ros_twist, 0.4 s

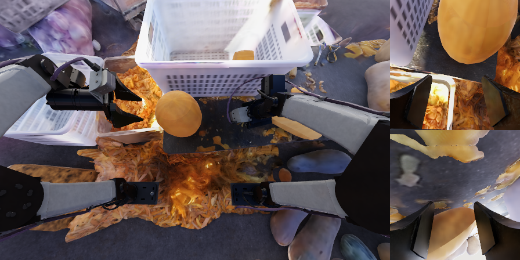R 340 -293 30, 30 -5 -95, 93 25 28, 57. L 281 192 181, 20 -90 -39, -97 -23 2, 75. Camera 74 1 564, 32 0 -95, 1 -100 0

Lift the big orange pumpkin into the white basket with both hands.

right_twist: {linear: {x: -0.052, y: 0.098, z: 0.036}, angular: {x: 0.29, y: 0.02, z: 0.04}}
right_gripper: {position: 0.056}
left_twist: {linear: {x: 0.000, y: 0.000, z: 0.000}, angular: {x: 0.00, y: 0.00, z: 0.00}}
left_gripper: {position: 0.074}
